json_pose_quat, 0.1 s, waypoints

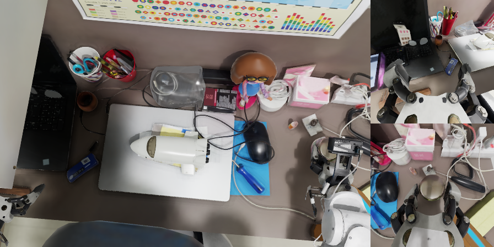R 393 -423 86, 82 -3 -58, -4 -100 0, 69. L 255 351 150, 94 -23 -26, -25 -97 -2, 120. Camera 203 -59 1029, 23 2 -97, 9 -100 0
{"right": {"position": [0.393, -0.423, 0.086], "rotation": [0.011, 0.887, -0.017, 0.460], "gripper": 0.069}, "left": {"position": [0.255, 0.351, 0.150], "rotation": [0.069, 0.788, -0.105, 0.603], "gripper": 0.120}}

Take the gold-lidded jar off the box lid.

{"right": {"position": [0.383, -0.426, 0.064], "rotation": [0.011, 0.887, -0.019, 0.460], "gripper": 0.058}}
